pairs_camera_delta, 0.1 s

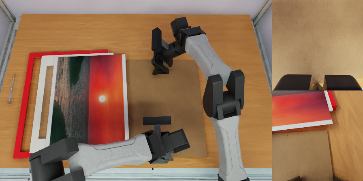R 83 -105 950, -73 27 63, 5 -89 45, 71. L 94 246 800, 20 19 96, 98 -7 -19, 0. Camera 843, 2 -40 -92

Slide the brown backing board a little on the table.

R: position x=+0 y=-14 z=-34 rotation rx=+0.7 ry=+7.1 rz=+9.1 grip=-12 | L: position x=+3 y=-1 z=-1 rotation rx=-0.7 ry=+0.6 rz=+0.3
